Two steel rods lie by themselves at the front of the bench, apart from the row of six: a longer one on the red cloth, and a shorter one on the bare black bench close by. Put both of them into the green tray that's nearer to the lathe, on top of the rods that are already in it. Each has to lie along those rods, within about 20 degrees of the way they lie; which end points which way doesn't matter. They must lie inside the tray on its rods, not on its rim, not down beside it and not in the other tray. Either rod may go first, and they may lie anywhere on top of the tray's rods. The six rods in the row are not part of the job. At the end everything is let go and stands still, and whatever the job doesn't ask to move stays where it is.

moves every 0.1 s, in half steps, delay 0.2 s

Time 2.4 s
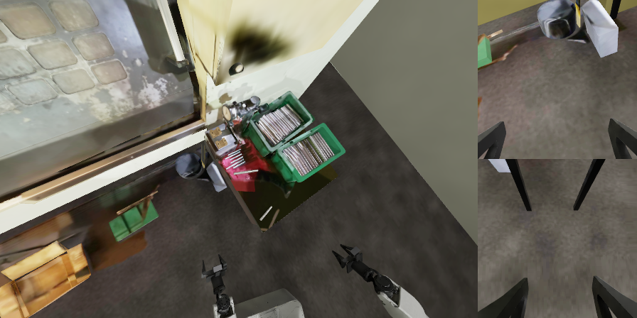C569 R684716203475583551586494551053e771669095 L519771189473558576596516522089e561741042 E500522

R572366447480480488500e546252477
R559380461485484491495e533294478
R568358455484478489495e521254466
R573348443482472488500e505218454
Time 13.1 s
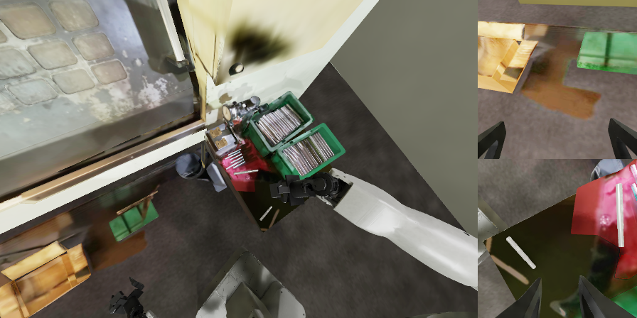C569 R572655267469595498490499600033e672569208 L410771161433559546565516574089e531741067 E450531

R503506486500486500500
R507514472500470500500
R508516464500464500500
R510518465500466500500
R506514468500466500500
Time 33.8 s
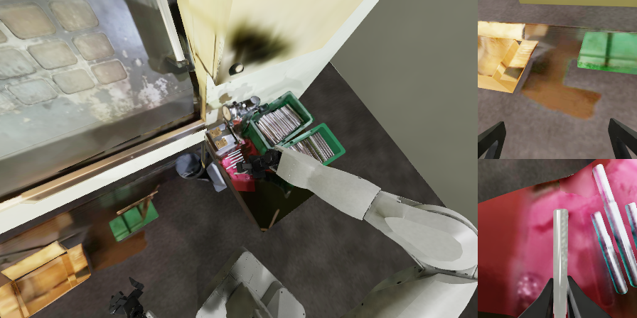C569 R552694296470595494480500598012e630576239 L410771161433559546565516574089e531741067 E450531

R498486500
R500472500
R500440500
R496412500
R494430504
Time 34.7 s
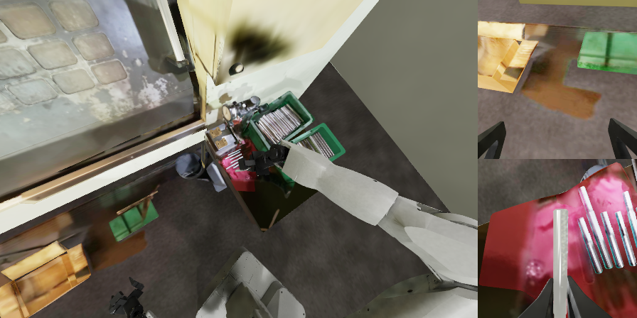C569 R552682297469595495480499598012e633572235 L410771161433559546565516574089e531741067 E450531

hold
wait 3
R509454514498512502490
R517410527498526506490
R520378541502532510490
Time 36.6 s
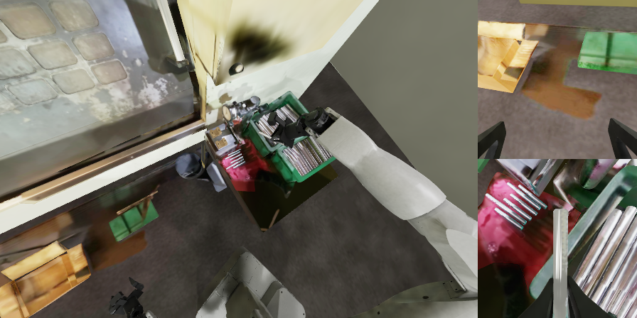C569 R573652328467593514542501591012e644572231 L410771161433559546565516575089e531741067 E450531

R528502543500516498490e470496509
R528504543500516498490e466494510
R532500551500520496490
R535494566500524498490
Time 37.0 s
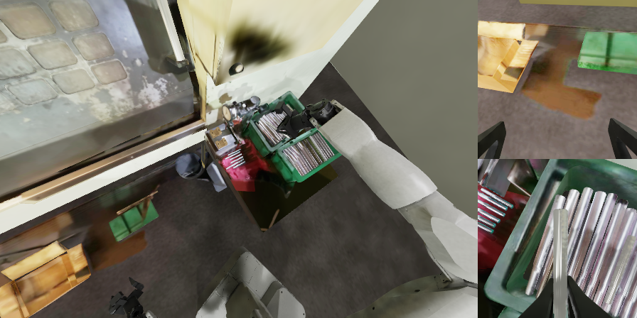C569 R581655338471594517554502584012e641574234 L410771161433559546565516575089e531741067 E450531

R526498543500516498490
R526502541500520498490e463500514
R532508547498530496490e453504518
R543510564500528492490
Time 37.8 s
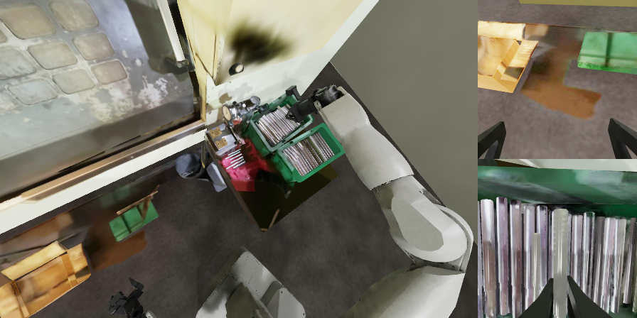C569 R593656357480595523574499567012e630580241 L410771161433559546565516575089e531741067 E450531

R500532506
R488522503
R490512502
R498510504
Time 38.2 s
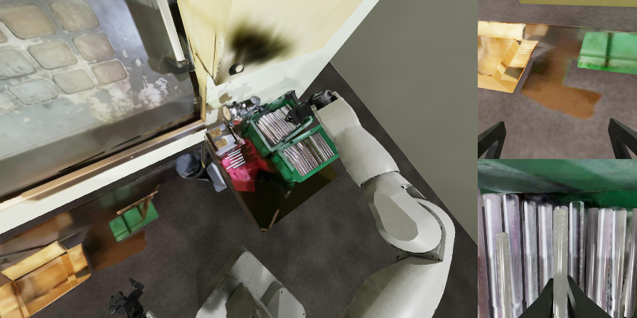C569 R595665358480595522575500566012e627582243 L410771161433559546565516575089e531741067 E450531

R498510502e486498503
R498506502500500502514e486496501
R496504498500500500511
R498504498500500498510
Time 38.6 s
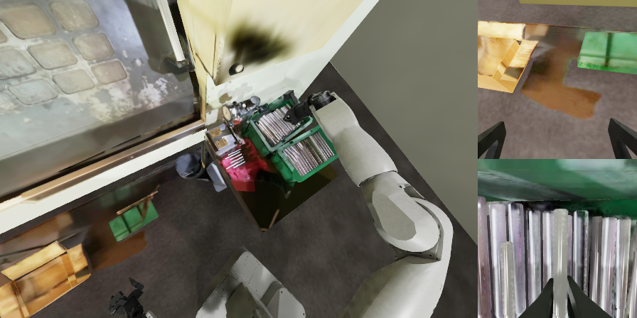C569 R594665359479595524575500566016e626582244 L410771161433559546565516575089e531741067 E450531

R496504496
R496504494
R496506494
R496488494
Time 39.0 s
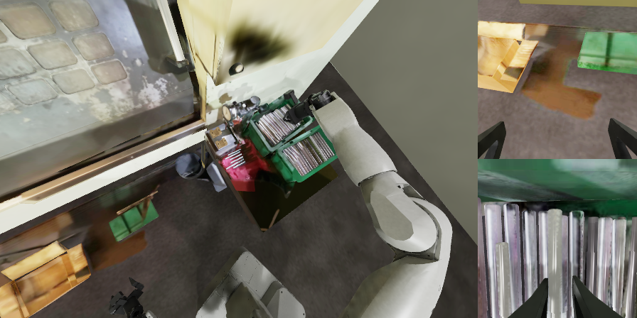C569 R595665359480595524575499566021e625582243 L410771161433559546565516575089e531741067 E450531

R498472496
R507430486506498508512
R525390481519500511511
R523402487517500511507e554440450
R514424495512500507500e537460466
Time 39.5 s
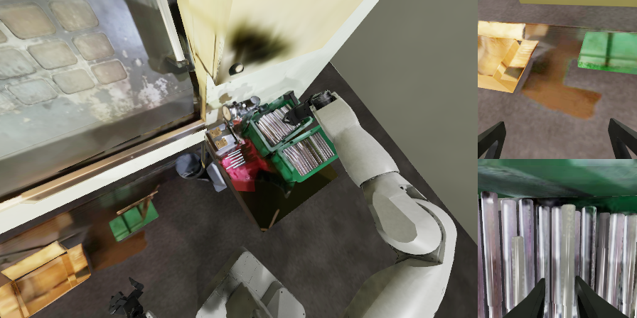C569 R595659355476594524574502567032e628578240 L410771160433559546565516575089e531741067 E450531

R504458502508500504500
R504488504
R504496502
R504490506
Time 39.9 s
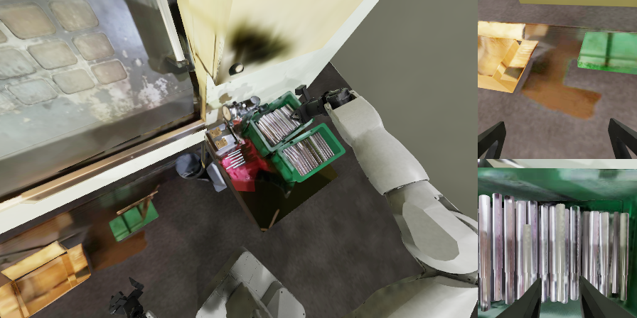C569 R597652354473592528575501567033e632573236 L410771161433559546565516575089e531741067 E450531

R506490508
R504492506
R502494504
R502496502
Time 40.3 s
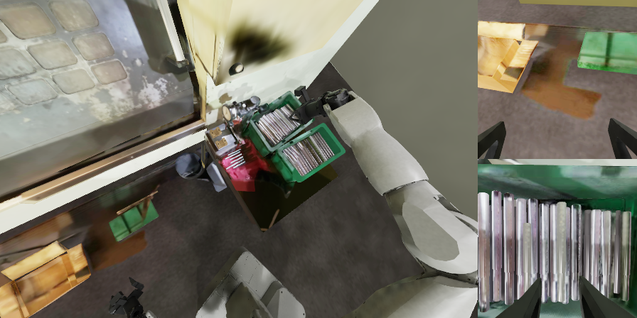C569 R597652355474592529575501567033e632573236 L410771161433559546565516575089e531741067 E450531

hold
hold
hold
hold
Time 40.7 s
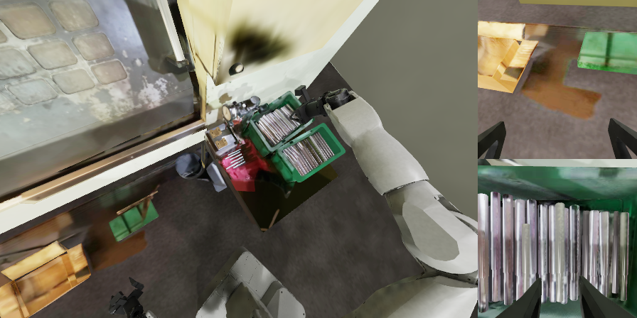C569 R597652355474592529575500567033e632573236 L410771161433559546565516575089e531741067 E450531

hold
hold
hold
hold
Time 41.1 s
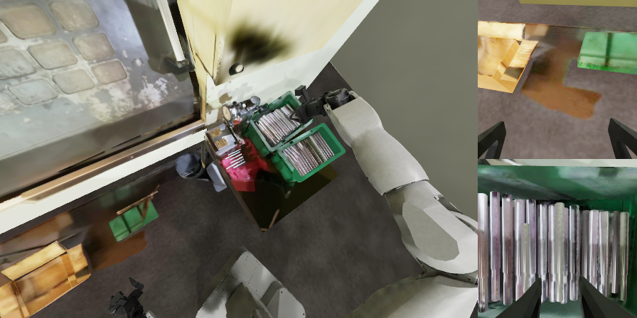C569 R597652355474592529575500567033e632573236 L410771161433559546565516575089e531741067 E450531

hold
hold
hold
hold
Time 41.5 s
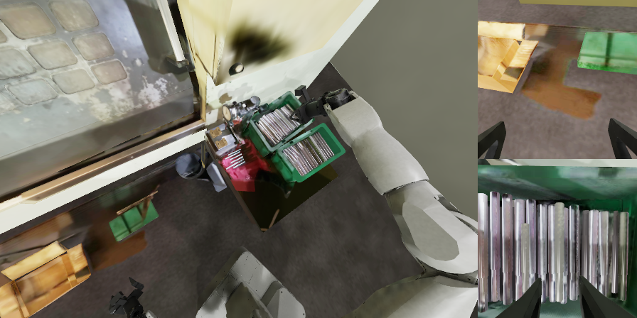C569 R597652355474592529575500567033e632573236 L410771161433559546565516575089e531741067 E450531

done
